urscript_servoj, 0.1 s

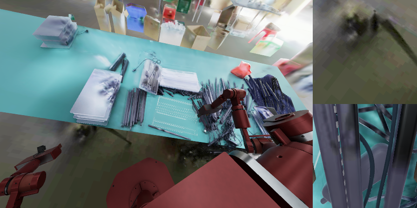R joints 114 -50 -69 -83 35 104 -9, 342 -620 32, 0 1 -100, -22 -98 -1, 66. L joints 62 90 -74 -78 8 52 -20, 550 395 -26, 61 -1 -79, 1 -100 2, 74. Base. Head -28 60. Camera 218 -37 742, 42 -34 -84, -44 -89 13
servoj([1.9818, -0.8764, -1.2012, -1.4506, 0.6151, 1.8114, -0.1484]) # right
rq_move(28) # right
servoj([1.0895, 1.5695, -1.3000, -1.3592, 0.1383, 0.9035, -0.3446]) # left
rq_move(0) # left
set_base([0.000, 0.000, 0.0000])
set_head([-0.4883, 1.0480])

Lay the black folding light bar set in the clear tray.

servoj([1.9804, -0.8799, -1.2036, -1.4421, 0.6119, 1.7981, -0.1525]) # right
rq_move(53) # right
set_base([0.000, 0.000, -0.0004])
set_head([-0.4869, 1.0474])
